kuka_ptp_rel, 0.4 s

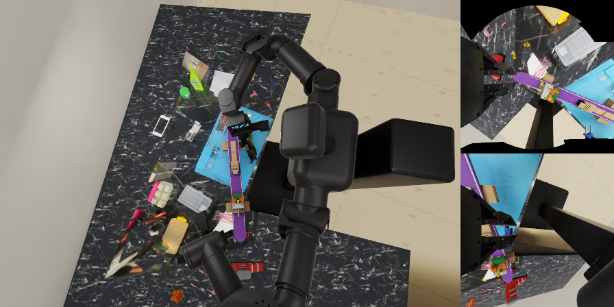R joints 106 -135 -76 -112 13 -40 49, 169 -9 139, -47 39 -79, -11 86 49, 26. L joints 20 125 -1 -127 80 55 -34, 221 375 194, -31 -10 -94, -72 -62 31, 19. Camera 245 211 1259, 4 -19 -98, -98 -21 0

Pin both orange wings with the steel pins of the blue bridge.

R: PTP_REL {A1 1.52, A2 -2.96, A3 0.38, A4 3.12, A5 -12.09, A6 7.27, A7 -2.10}
R: GRIP(18.5)
